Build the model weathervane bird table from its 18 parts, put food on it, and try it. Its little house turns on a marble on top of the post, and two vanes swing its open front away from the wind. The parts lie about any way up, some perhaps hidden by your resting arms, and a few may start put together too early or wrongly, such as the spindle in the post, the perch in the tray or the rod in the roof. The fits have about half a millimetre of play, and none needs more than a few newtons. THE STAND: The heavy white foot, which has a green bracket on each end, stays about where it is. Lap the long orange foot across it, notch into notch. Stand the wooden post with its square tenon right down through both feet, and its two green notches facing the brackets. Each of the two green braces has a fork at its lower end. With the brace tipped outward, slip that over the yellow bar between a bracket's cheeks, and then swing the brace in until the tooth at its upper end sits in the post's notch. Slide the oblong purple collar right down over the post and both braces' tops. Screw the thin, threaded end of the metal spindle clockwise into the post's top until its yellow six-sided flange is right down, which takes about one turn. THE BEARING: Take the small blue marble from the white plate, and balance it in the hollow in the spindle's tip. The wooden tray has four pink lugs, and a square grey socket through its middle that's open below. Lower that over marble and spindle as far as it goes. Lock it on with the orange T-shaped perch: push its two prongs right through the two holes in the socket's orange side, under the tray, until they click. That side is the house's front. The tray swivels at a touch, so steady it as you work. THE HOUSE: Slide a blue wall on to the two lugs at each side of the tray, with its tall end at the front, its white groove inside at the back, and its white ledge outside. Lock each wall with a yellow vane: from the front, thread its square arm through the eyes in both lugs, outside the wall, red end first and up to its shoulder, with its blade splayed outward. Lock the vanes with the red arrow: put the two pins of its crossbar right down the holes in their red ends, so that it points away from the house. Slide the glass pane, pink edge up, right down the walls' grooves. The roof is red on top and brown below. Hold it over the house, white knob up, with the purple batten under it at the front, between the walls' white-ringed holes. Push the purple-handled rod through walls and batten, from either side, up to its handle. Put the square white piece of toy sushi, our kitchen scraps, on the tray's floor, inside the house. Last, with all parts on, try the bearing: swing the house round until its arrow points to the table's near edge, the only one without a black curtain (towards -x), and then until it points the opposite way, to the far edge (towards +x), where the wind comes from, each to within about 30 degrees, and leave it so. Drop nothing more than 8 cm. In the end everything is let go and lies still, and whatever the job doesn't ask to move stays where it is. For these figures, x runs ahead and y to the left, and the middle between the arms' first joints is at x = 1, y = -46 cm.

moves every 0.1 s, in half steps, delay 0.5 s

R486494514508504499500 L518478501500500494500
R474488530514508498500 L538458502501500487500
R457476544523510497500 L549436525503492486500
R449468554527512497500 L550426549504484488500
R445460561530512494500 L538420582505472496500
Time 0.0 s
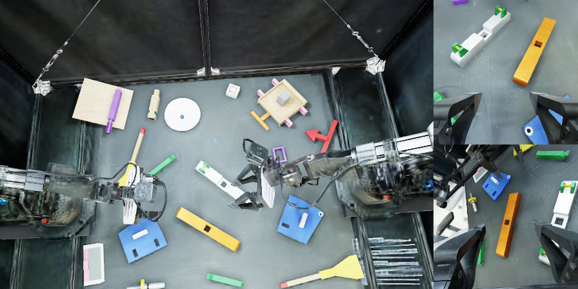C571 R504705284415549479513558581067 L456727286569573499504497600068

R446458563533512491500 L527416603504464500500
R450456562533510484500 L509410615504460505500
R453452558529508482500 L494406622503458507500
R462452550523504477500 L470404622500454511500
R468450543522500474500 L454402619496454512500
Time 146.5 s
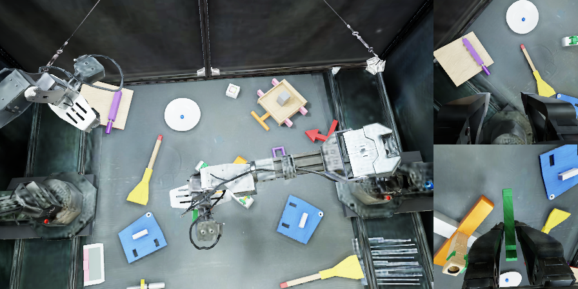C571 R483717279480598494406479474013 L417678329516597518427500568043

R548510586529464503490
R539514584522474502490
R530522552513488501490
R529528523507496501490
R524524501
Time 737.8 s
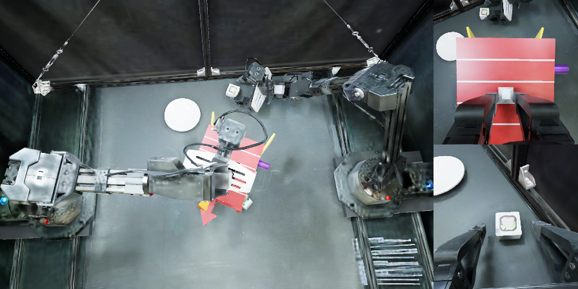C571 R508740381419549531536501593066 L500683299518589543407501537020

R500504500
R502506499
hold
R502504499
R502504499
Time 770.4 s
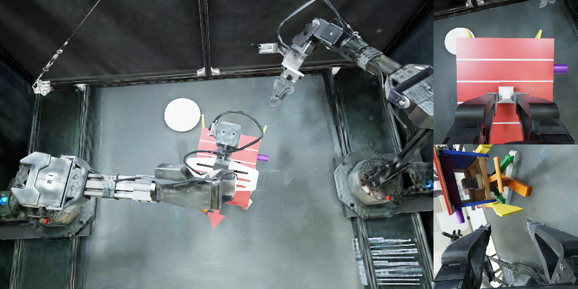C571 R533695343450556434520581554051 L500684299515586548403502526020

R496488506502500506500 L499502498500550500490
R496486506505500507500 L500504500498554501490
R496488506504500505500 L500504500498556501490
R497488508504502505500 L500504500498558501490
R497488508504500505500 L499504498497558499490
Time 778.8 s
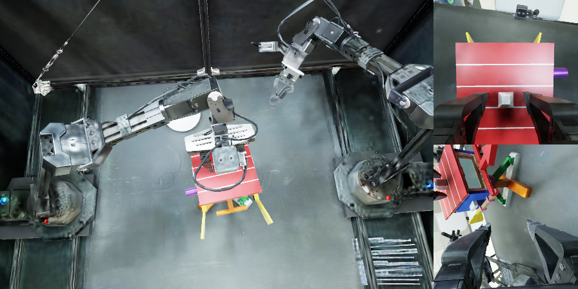C571 R533694344450557435519581555051 L500683297508587451598502519050

R499496503 L500486500501500491500
R499496503 L500470500501500482500
R498494501 L496450500505500470500
R499496503 L492436501506500461500
R499496503 L468426507506484467500
R499496503 L448424511505470476500
R499496503 L423436517504450498500
L411458519501438519500
L403476521501432528500
L401486521501430530500
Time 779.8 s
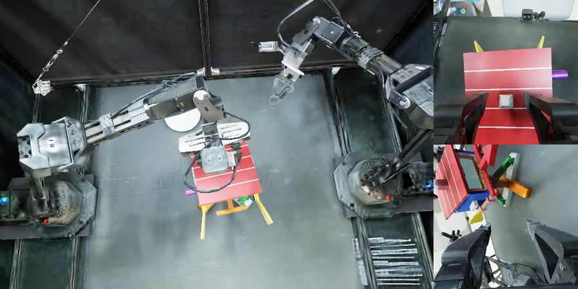C571 R533694344449557435519581555051 L499676296524585453597484521050

L399492522501428528500
L399500522502428525500
L400508524501428523500
L400514526503426523500
L401522528504424520500
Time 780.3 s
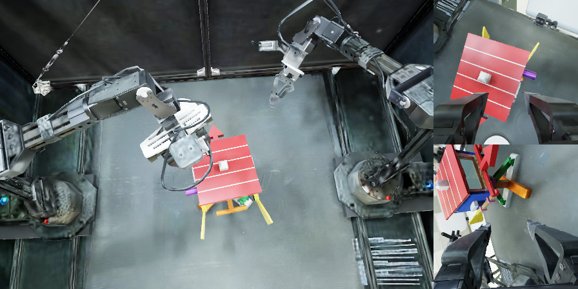C571 R532694344449557435519581556051 L480667299533589468578494562050

L401528528505426517500
L409532525505430513500
L413534525505432511500
L426536524506440508500
L434536523506448508500
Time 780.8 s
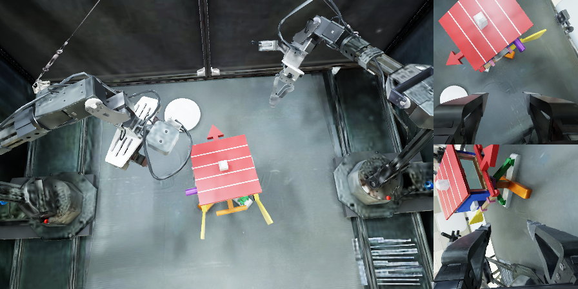C571 R532693344449556435519581556051 L457668303529594486530505595050

L449532519505460507500
L459528517504466505500
L472524516504474505500
L480520515504482505500
L490514513503490503500
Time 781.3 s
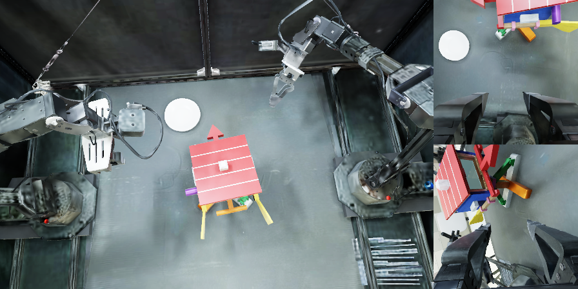C571 R532693344449556435519581556051 L438673306526596501480504598050

L496510510502496504500
L499508509
L501508508
L501508508
L502508510
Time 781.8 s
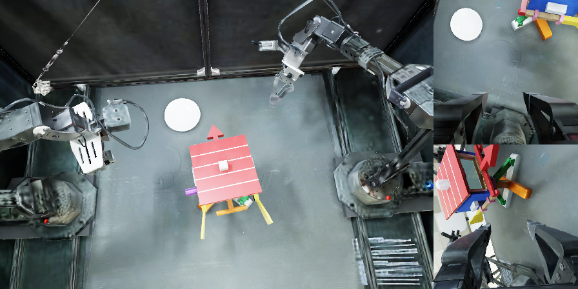C571 R532693344449556435519581556051 L432677307525597507464502593050

L501508508
L501508508
L502508510
L502508510
L499508509
L501508508
L501510508
L501508508
L502508510
L501508508
L502508510
L501508508
L501506508
L501508508
L501508508
L501508508
L501508508
L501508508
L502508510
L503508507
L502508506
L502506506
L500506506
L502506506
L502506506
L502506506
L502506506
L500506506
L502506506
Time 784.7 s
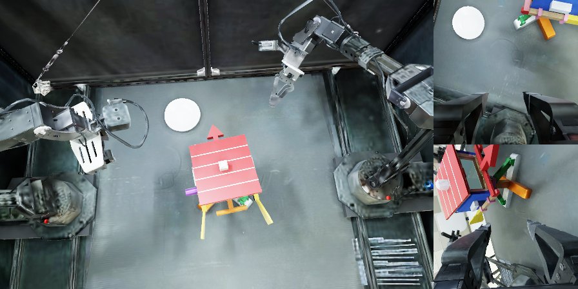C571 R532693344449556435519581556051 L432677308524597508463502593050

done
